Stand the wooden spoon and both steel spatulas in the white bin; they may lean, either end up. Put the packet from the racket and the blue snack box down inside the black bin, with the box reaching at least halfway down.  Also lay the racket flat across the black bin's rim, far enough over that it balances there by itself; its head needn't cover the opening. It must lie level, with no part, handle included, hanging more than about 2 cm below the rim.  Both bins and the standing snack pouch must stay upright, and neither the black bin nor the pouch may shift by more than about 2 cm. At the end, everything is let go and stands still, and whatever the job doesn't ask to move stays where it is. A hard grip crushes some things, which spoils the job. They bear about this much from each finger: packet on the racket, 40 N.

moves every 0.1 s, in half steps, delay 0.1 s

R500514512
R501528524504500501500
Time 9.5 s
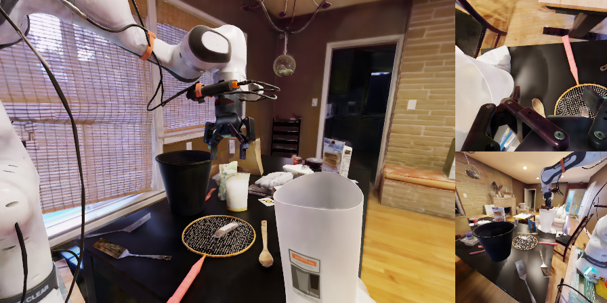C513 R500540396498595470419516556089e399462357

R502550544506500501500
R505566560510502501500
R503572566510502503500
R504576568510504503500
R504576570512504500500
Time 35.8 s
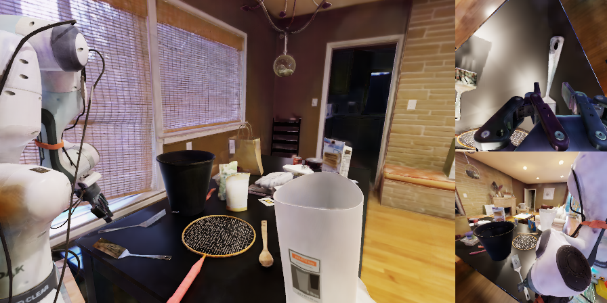C513 R381620466538591518464496593037e390469391

R488510502
R488510500
R490508499
R496506501
hold
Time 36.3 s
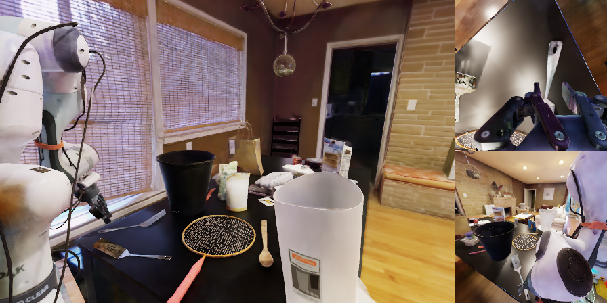C513 R379621466537591518463496593037e390470392

hold
hold
hold
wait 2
R488510502501500492500
R480520503500502486500
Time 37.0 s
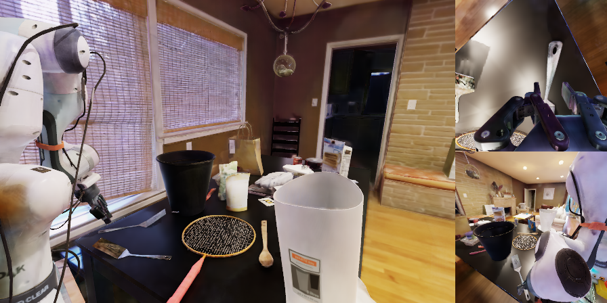C513 R380621466538591518463497593037e389471394

R470534504501502482500
R467544507501504482500
R471546508502504486500
R481534509501502492500
R489530508
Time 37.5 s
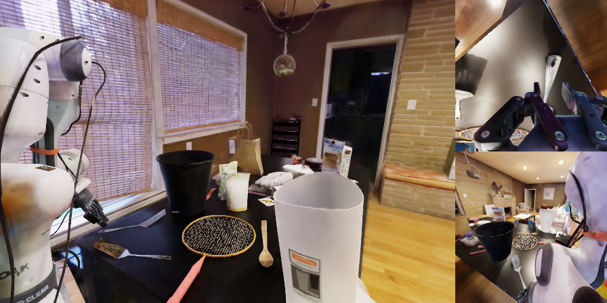C513 R375627466548586518464500593037e386474400

R497526507
R499524506
R501522504
R500516502
R498514502
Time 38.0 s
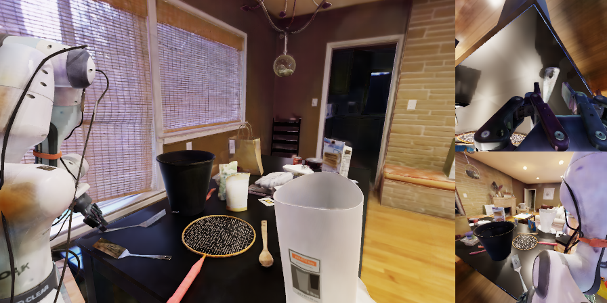C513 R375631467548586518464500593037e386478404

R498512502
R498512500
R500512500e487506506
R500510500e485506506
R496508501
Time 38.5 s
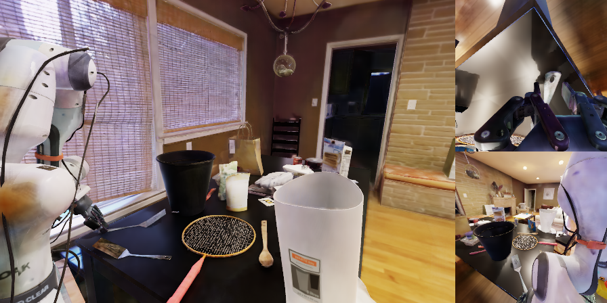C513 R375633467549585518464501593037e385479406

R492506501
R492506499
R494506499
R496506499
R496504499
R496504499
R496504499
R496504499
R496504499
R496504499
R496504499
R496504499
R496504499
R494500499
R494496499
R494496499
R496496499
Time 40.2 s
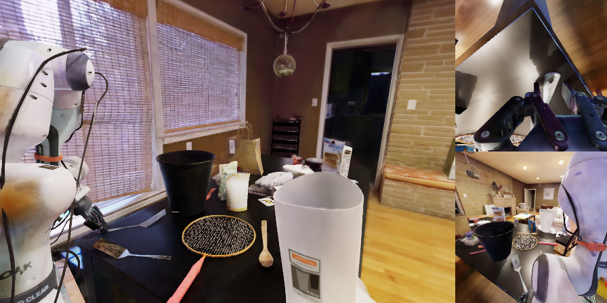C513 R375633468549585519464500593038e384479406

R497496496
R497496496
R497496496500502500462
R497498496500502500462
R499498496500502500465
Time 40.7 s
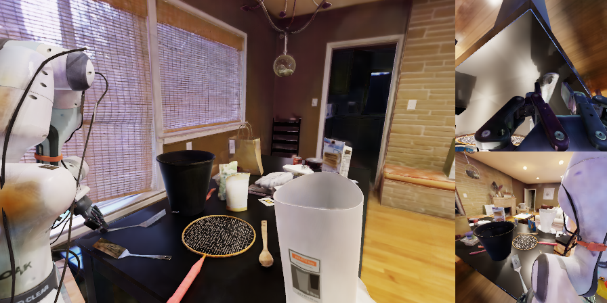C513 R374633468549585519464500593026e384479406

R499498494498502500474
R503494492498502500480
R503494493498500500480
R503494493500500498480
R503494493
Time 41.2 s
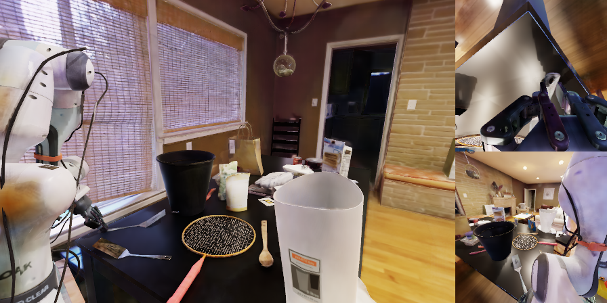C513 R374633468548586519465499594020e384478405

R503494493
R503494493
R503494493
R511484492496502501490
R521474491494506501490
R547460489492512499490
R572448492492514497490
R584446492491514495490
R593444489491516493490
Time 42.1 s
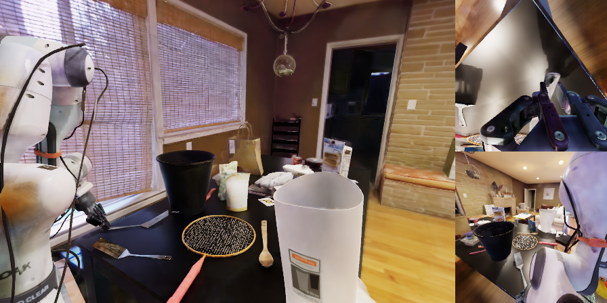C513 R380628467548587511474502596020e386476402

R597444484489516493490
R598444482489518493490
R575454485491512493490
R574454481491512493490
R576452479489514495490
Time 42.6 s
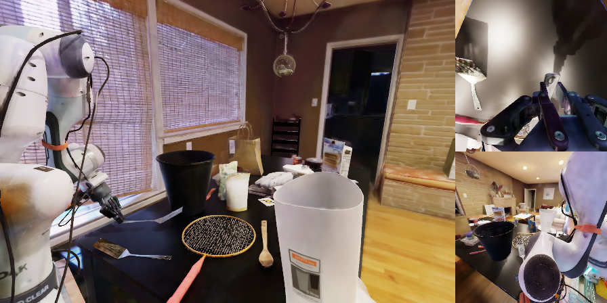C513 R395621466550586502486506599020e390472396

R581450476489516495490
R572456482491512495490
R564458481491510495490
R555464478492508497490
R550466479492506497490
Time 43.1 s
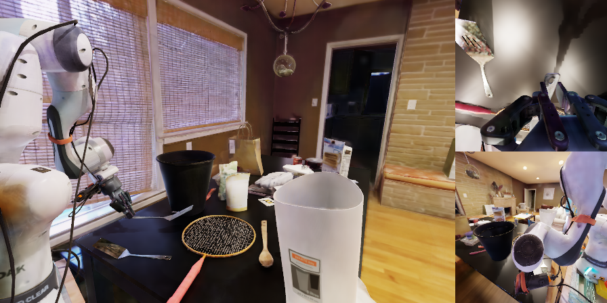C513 R406615464551586494496509599020e392470392

R546468481492506497490
R540472482492504497490
R534474483492504497490
R532478483492502497490
R530478486494502499490
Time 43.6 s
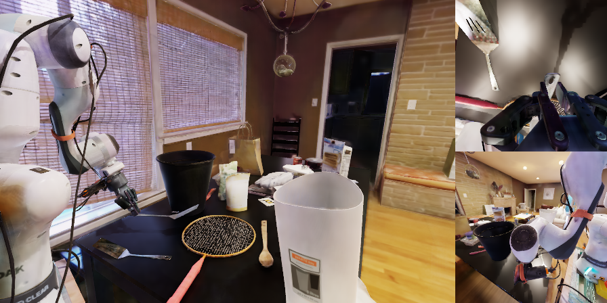C513 R411611463550586490501511599020e393468389

R530480486494502499490
R530478486494502499490
R524482486493500497490
R520484487493500497490
R514488488493498497490
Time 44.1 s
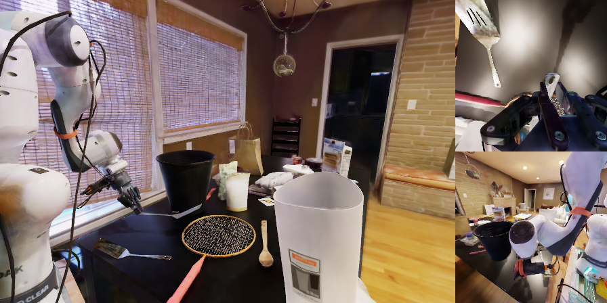C513 R414610462549586489503511599020e394468388

R512488488493498497490
R512488488493498497490
R513488490493498497490
R511490492
R507494495
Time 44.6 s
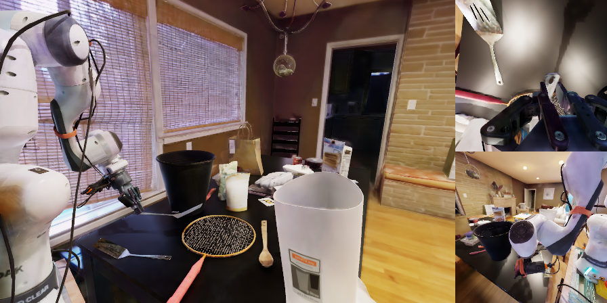C513 R415609461550585487503514599020e394468387

R504496497
hold
hold
hold
hold
hold
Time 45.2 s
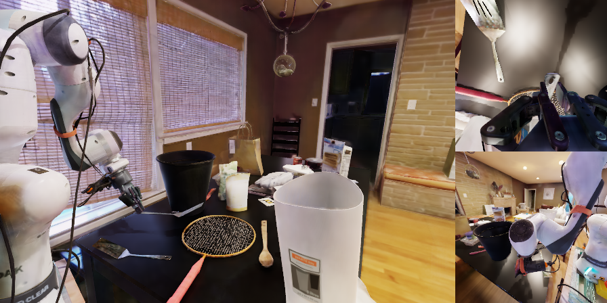C513 R415608461551585486502514599020e394467386

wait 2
R523486495498508502490
R547470487496514503490
R582444480495522507490
R608422479495528509490
R622404481497530510490
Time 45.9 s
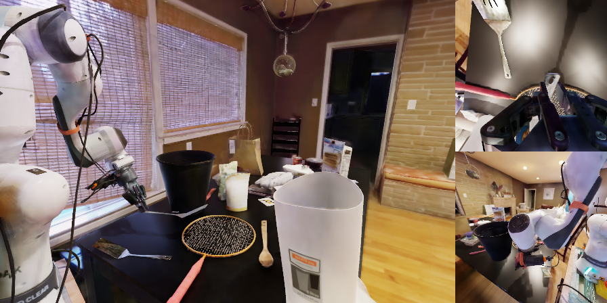C513 R424603457546586478512518598020e395466382

R625396484499530510490
R618392489501528510490
R612390494504526512490
R609390499506522511490
R609388501505520509490
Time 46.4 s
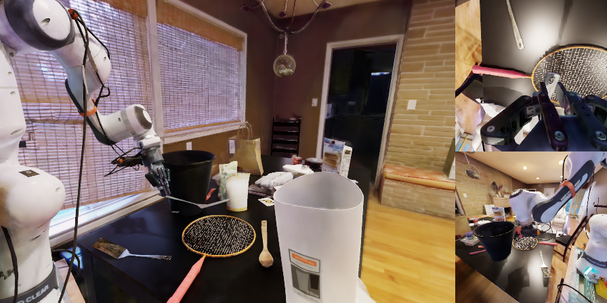C513 R447583452535589471529519594020e397463371

R611388500507518509490
R611388502507516507490
R613388498509516507490
R613388496509516507490
R614390490509516507490
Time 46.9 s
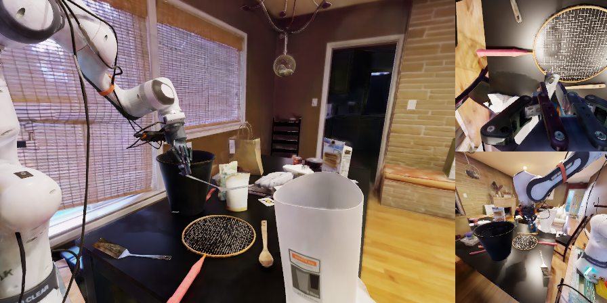C513 R467561449527592473539515591020e398462365

R615390484509516505490
R616392477509518505490
R615394471509518507490
R616400461509520509490
R617402455509520509490
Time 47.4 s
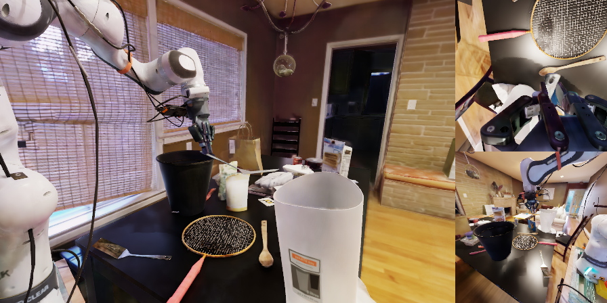C513 R487540442520595478548510587020e400462363

R620410447512522510490
R621418440512524512490
R611438444512524514490
R602456447510524515490
R593468454510522515490
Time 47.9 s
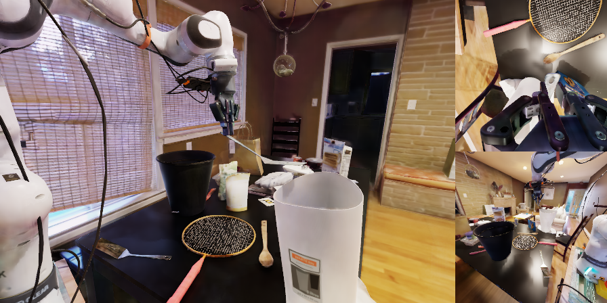C513 R504524427508599487559506581020e404462362

R575482471506516511490
R574488467508518513490
R575490461510520517490
R576492455513522518490
R583498444517522520490
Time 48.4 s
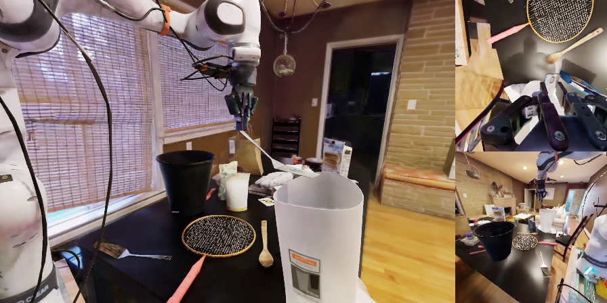C513 R512520418496600497566505575020e410464364

R587506441519524522490
R576510455515520518490
R580520454517520518490
R583528456519520520490
R574528463514516516490
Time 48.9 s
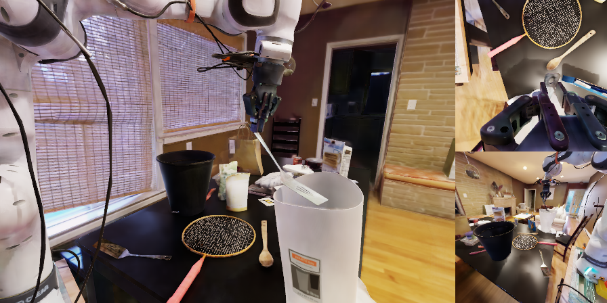C513 R521520407483597516574502567020e419467365

R577542459516516516490
R579552458519516518490
R576554463516514516490
R577566459514514516490
R575578461514512514490
